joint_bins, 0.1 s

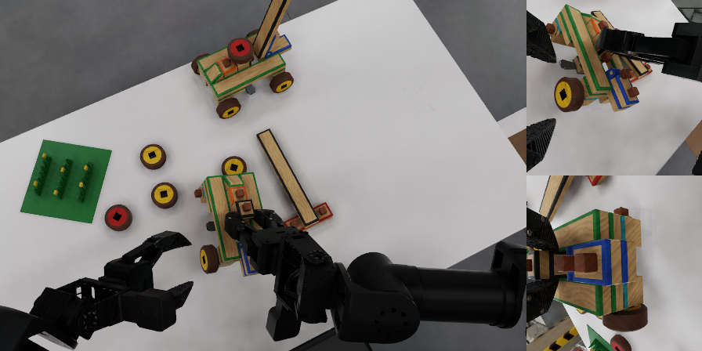R joints -17 -40 54 -124 96 1 67, 438 -70 104, 72 13 -68, 21 89 40, 31. L joints -48 58 -70 -115 2 9 -45, 395 51 108, 10 -65 -75, -83 36 -43, 67. Camera 221 -8 1004, 28 -13 -95, -43 -90 0

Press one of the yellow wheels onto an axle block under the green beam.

128 127 127 128 128 128 128 0 128 128 128 128 127 127 128 183
